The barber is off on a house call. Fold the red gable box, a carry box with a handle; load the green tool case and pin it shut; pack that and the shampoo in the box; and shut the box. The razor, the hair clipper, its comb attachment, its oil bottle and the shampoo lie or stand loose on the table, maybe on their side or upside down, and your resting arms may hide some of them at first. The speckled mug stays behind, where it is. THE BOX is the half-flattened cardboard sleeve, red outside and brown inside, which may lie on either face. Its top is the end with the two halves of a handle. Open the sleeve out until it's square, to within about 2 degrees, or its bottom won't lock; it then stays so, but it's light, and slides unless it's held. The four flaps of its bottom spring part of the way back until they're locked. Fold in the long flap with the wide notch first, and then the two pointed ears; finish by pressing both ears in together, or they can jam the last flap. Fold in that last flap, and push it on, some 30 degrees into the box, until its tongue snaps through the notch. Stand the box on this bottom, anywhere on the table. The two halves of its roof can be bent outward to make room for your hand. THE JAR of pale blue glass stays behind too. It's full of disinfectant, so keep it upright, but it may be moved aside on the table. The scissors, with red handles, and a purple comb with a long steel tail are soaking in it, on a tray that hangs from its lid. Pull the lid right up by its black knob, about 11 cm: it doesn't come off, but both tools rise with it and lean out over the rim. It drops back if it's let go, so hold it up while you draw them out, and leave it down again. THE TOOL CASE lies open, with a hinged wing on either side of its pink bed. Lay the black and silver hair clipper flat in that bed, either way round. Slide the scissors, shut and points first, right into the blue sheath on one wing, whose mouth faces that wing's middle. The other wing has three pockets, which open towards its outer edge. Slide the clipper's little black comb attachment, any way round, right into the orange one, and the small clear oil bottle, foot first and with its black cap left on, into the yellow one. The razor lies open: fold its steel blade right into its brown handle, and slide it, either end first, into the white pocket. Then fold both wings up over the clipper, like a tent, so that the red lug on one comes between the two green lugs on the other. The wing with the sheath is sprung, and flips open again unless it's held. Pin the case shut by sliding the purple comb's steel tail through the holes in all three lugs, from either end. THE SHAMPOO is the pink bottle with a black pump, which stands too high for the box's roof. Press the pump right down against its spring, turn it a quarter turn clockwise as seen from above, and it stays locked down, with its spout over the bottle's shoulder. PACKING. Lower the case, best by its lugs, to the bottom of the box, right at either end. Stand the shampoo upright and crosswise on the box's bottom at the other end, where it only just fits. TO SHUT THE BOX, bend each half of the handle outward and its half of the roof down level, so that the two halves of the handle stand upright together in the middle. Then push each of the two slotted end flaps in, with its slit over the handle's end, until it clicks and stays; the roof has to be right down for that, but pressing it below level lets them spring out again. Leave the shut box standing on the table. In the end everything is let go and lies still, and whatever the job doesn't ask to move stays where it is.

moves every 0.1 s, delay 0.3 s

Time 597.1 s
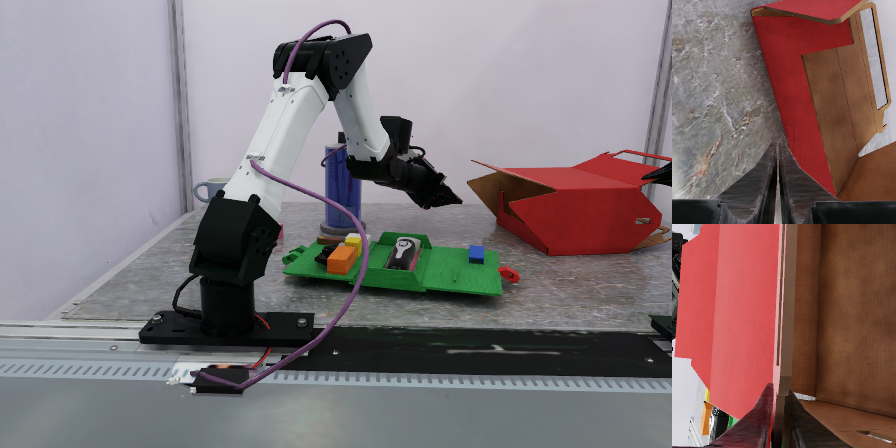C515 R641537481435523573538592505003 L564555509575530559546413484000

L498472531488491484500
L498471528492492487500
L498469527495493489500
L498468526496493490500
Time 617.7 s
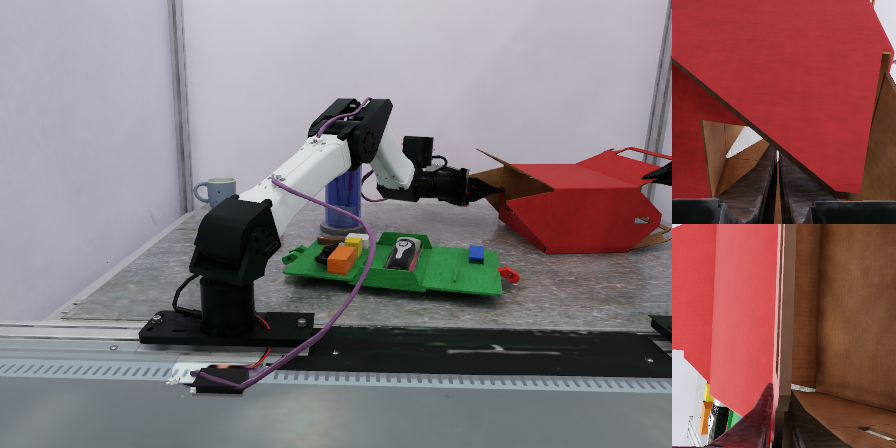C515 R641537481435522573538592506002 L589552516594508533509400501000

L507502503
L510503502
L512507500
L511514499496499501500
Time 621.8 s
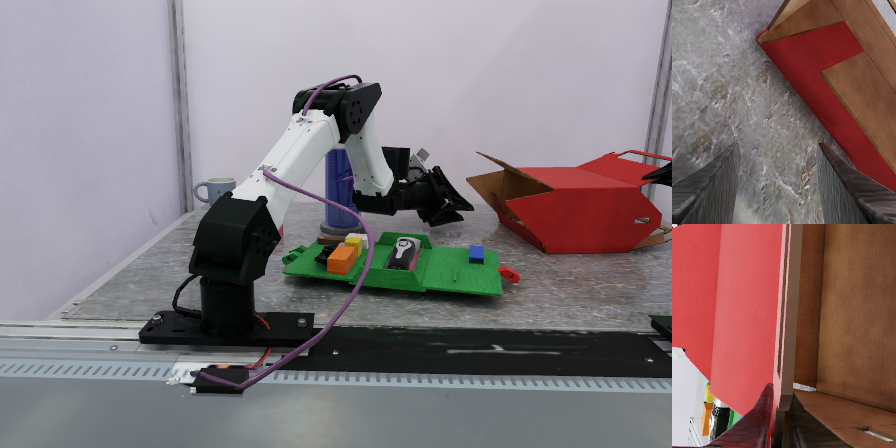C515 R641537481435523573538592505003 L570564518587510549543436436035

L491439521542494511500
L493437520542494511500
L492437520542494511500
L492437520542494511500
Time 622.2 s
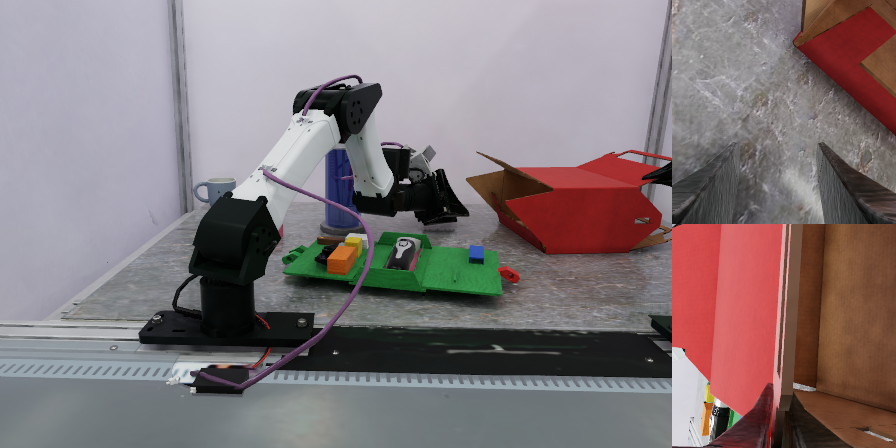C515 R641537481435523573538592505003 L569565520585510551551459424035

L490437519535495507500
L490437517528495502500
L489438516522495499500
L490438515519495497500
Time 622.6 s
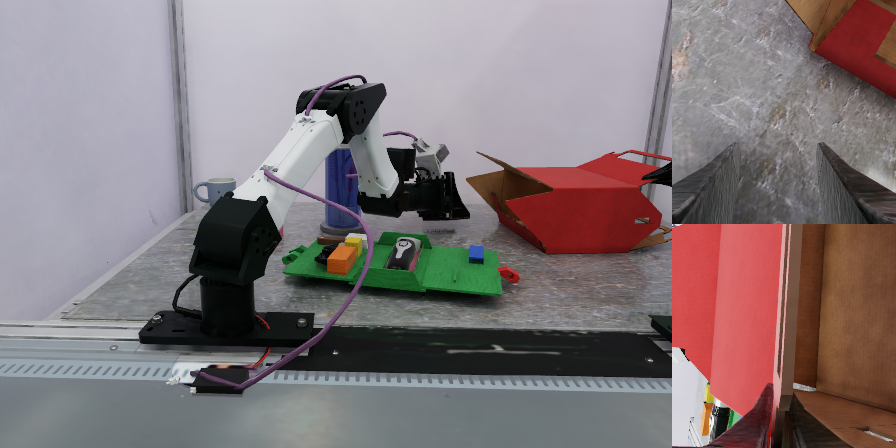C515 R641537481435523573538592505003 L570564521584509553554485417035

L490439514518496496500
L491439513517496495500
L492441512515497495500
L493449510512497495500
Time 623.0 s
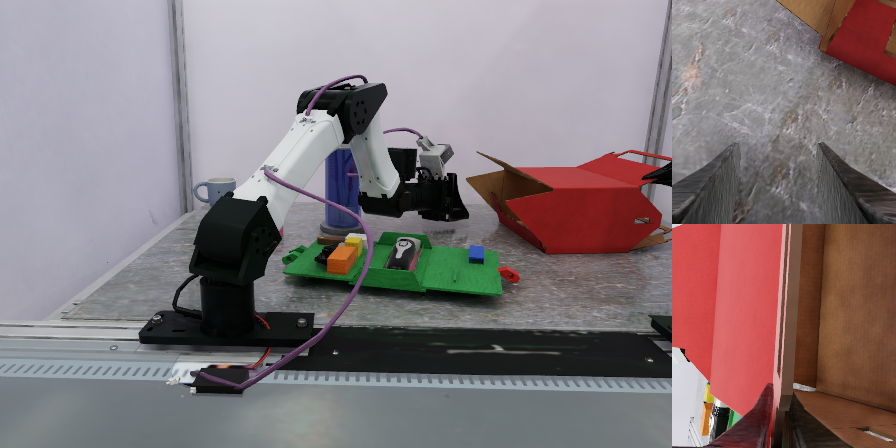C515 R641537481435523573538592505003 L569564522584508554554492416035

L495463507508498496500
L495483504504498498500
L496502502
L497514501496500502500
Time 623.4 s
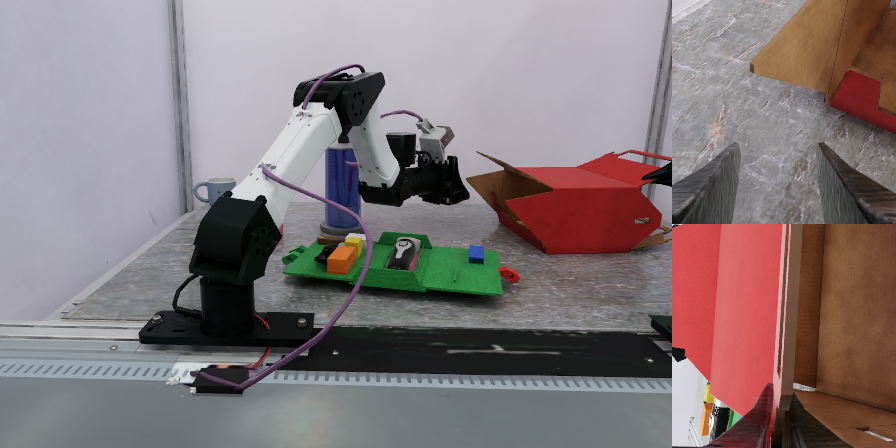C515 R641537481435523573538592505003 L570548524583496555555501417035

L499514500496500502500
L500512499496501501500
L501512499496501501500
L501512499497501501500
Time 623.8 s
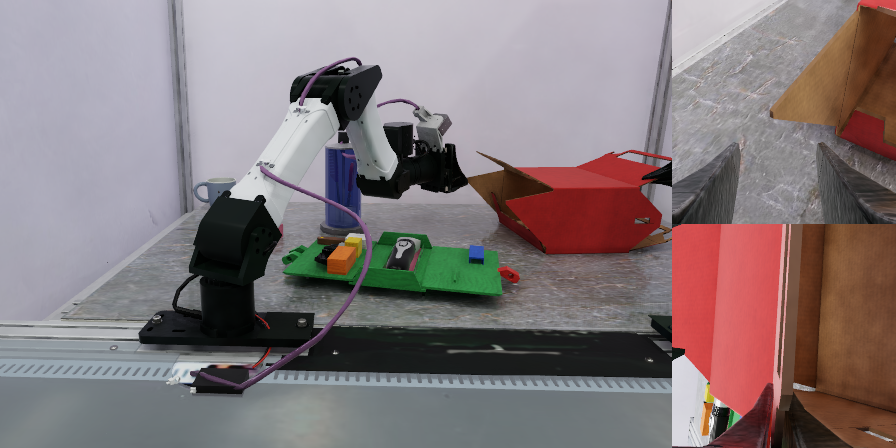C515 R641537481435523573538592505003 L568545525582493556557503418035

L501511499497501501500
L501509499
L501508499
L501507499
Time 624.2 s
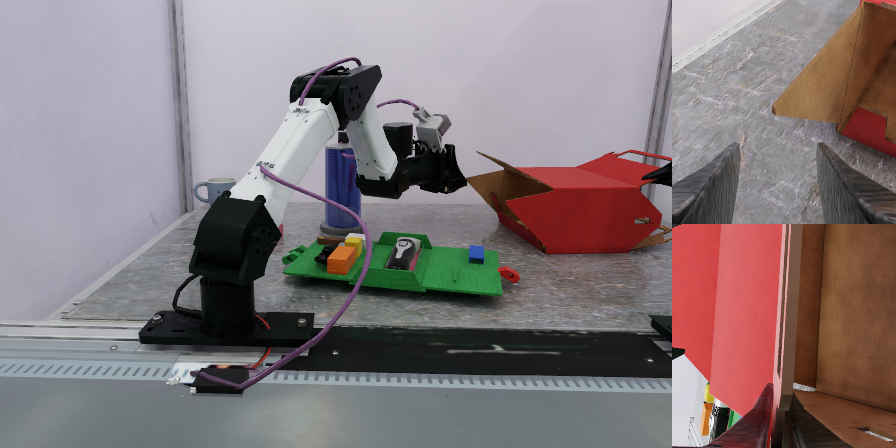C515 R641537481435523573538592505003 L568546525582495556557502418035

L501506499
L501505500
L501504500
hold
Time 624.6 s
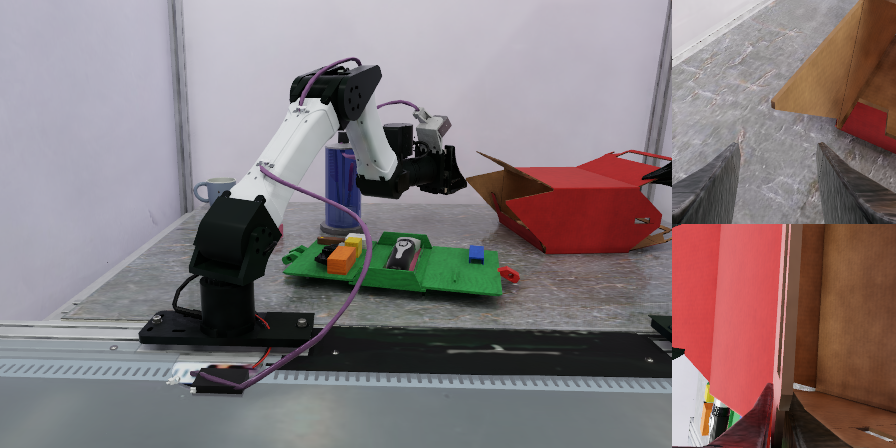C515 R641537481435523573538592505003 L568547525582496557557502418035

hold
L501497500
L501496500
L506496505
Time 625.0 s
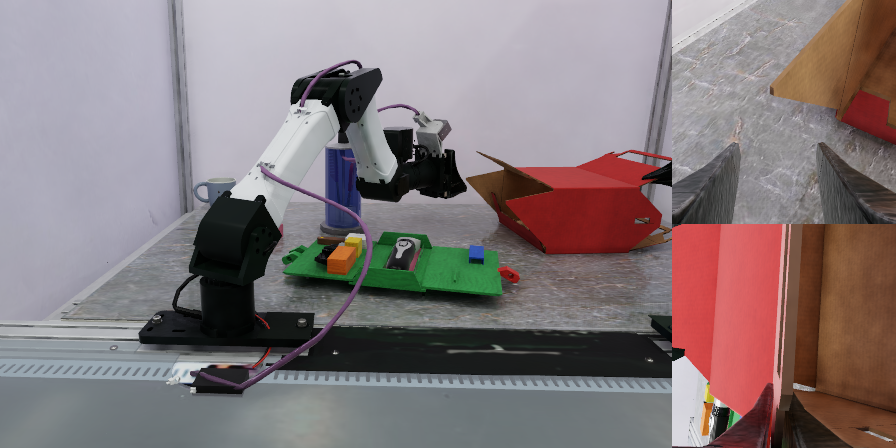C515 R641537481435523573538592505003 L568549525582497556557501418035

L511495509
L517494512501502500500
L519496512
L520498509500503500500
L523500504499504500500
L526502500499506500500
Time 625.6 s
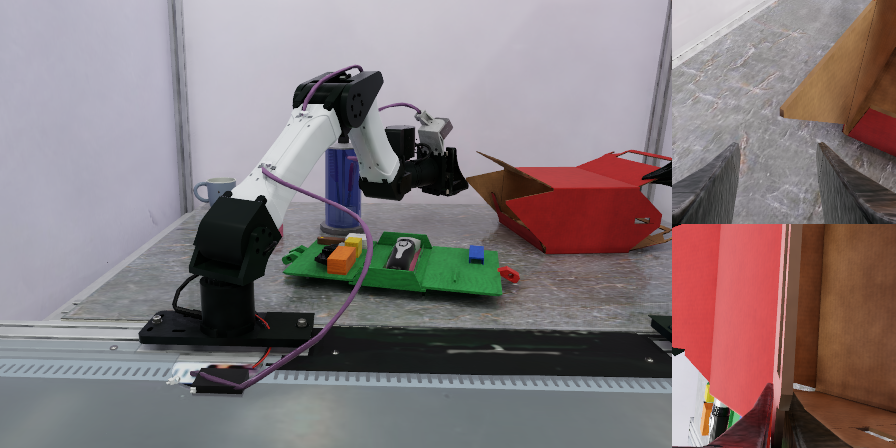C515 R641537481435523573538592505003 L570548529583495556556502417035

L529502496499507500500
L525500489500507500500
L518500483500506501500
L511498478500504501500
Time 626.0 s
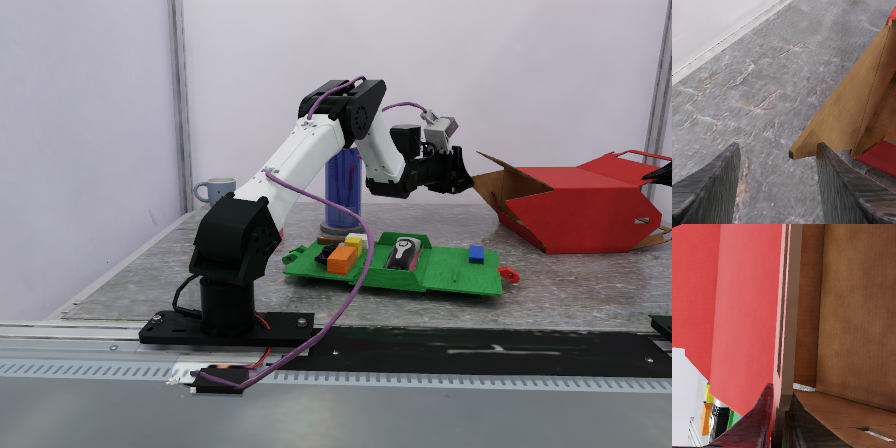C515 R641537481435523573538592505003 L575548532584495554554501416035

L507498476
L505493474501504500500
L507475476505506497500
L510458478508507495500
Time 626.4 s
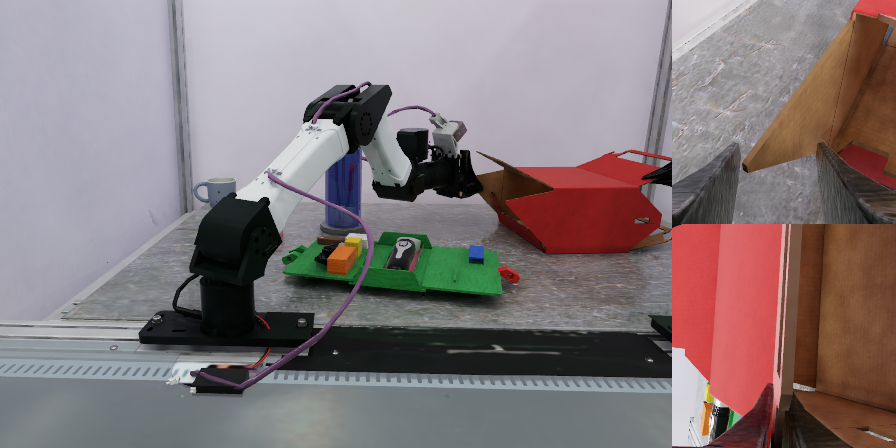C515 R641537481435523573538592505003 L578552528586498550550500414035

L512450478510508494500
L515451478510509494500
L516455479509509495500
L515462481507508496500
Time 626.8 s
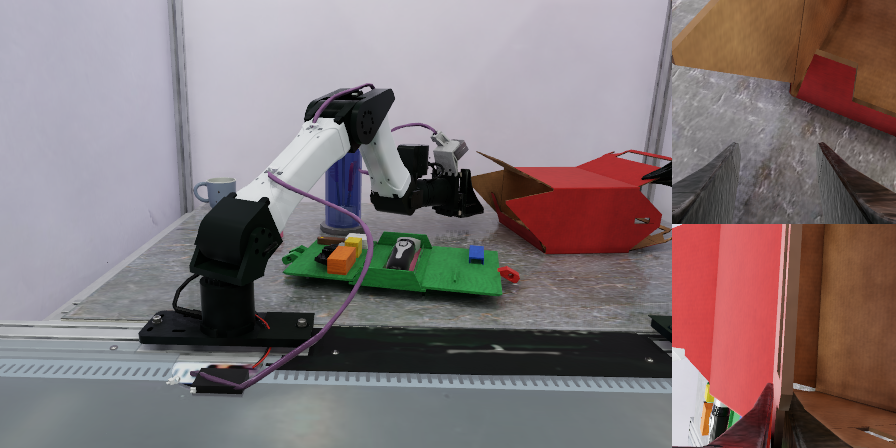C515 R641537481435523573538592505003 L578560522588504547547496412035

L511466485506506496500
L511467487506505496500
L511466487506505496500
L513466487506506496500
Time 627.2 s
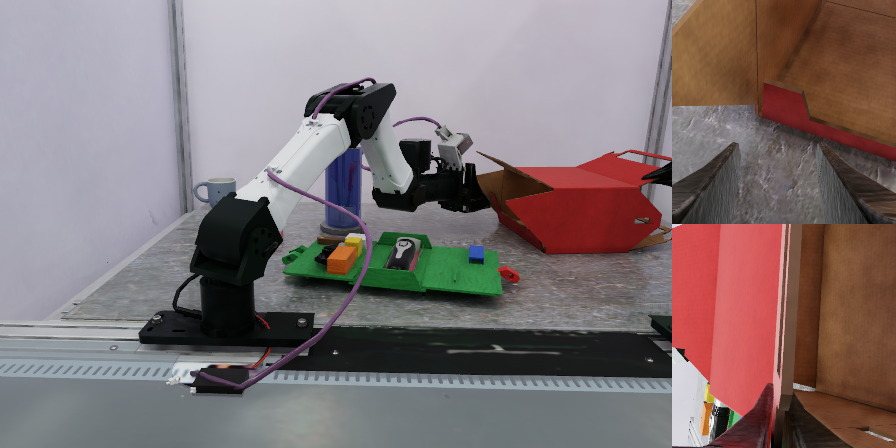C515 R641537481435523573538592505003 L581557518591501541541497409035

L514466486506506496500
L512466488506505496500
L510466491506504496500
L508466493507503496500
